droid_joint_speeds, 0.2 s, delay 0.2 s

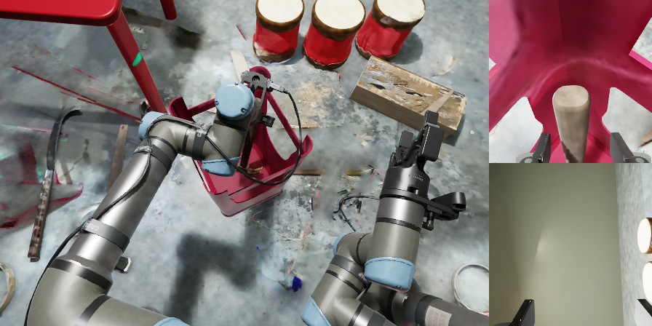R joints -36 -62 -137 33 18 77, 445 -355 536, 94 -35 6, 6 -2 -100, 88. L joints -107 -103 -93 -49 88 7, 605 -35 277, 40 -18 -90, -42 -91 0, 57. Camera 150 -4 1080, 36 0 -93, 0 -100 0

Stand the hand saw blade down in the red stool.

[0.00, 0.00, 0.00, 0.00, 0.00, 0.00, 0.00, 0.03, 0.23, 0.05, -0.29, -0.01, 0.03, 0.37]
